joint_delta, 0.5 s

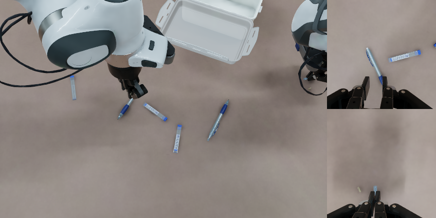R joints 72 33 -54 -135 52 144 -124, 477 -423 18, 0 0 -100, 98 18 0, 5. L joints -25 28 -26 -115 21 139 -10, 398 76 73, 3 2 -100, -81 -58 -3, 26. Camera 0 -3 799, 43 -1 -90, 0 -100 1

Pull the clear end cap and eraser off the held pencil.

R500500500500500500500495 L536536450530528486749500
